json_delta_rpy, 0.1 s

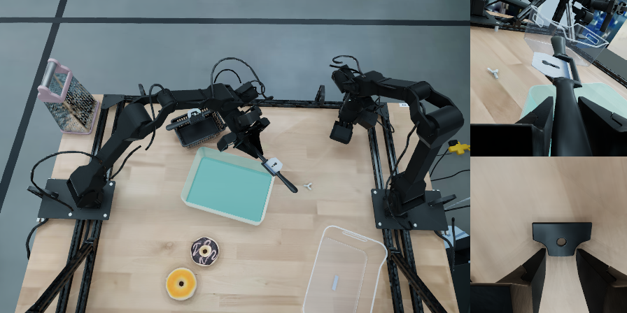R 277 -327 14, -2 0 -100, -93 37 2, 23. L 130 -40 103, -79 -58 -20, -61 69 40, 18. Camera -298 21 1029, 41 1 -91, 3 -100 1

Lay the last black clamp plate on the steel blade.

{"right": {"position": {"x": -0.1, "y": 0.0, "z": 3.3}, "grip": 0.15}, "left": {"grip": 0.00}}
